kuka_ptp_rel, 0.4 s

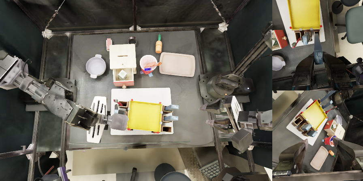R joints 67 -25 13 -43 88 17, -181 -235 359, 10 70 -70, 66 49 58, 64. L joints -33 -2 -10 7 88 -24, -181 127 303, -4 -25 -97, -99 15 0, 11. Camera -221 20 925, 25 -1 -97, -4 -100 0

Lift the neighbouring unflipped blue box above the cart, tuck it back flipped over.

R: PTP_REL {A1 -0.33, A2 -0.57, A3 0.17, A4 0.44, A5 -0.10, A6 41.29}
R: GRIP(65.6)
L: PTP_REL {A1 0.08, A2 -0.12, A3 0.64, A4 0.00, A5 -0.54, A6 0.03}
L: GRIP(0.0)
